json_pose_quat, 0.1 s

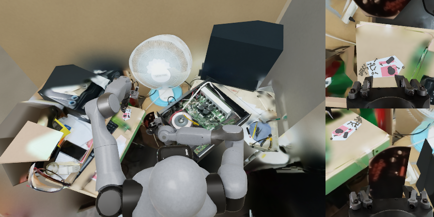R 520 73 -10, 56 28 -78, 41 -91 -3, 70. L 639 249 60, 4 12 -99, -95 31 0, 48. Camera -103 39 1257, 52 -4 -85, -8 -100 -1
{"right": {"position": [0.520, 0.073, -0.010], "rotation": [0.083, -0.924, -0.195, -0.319], "gripper": 0.070}, "left": {"position": [0.639, 0.249, 0.060], "rotation": [0.052, -0.586, 0.808, 0.037], "gripper": 0.048}}

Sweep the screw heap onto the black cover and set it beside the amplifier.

{"right": {"position": [0.522, 0.082, -0.010], "rotation": [0.085, -0.923, -0.199, -0.319], "gripper": 0.055}, "left": {"position": [0.645, 0.262, 0.050], "rotation": [0.059, -0.586, 0.807, 0.040], "gripper": 0.047}}
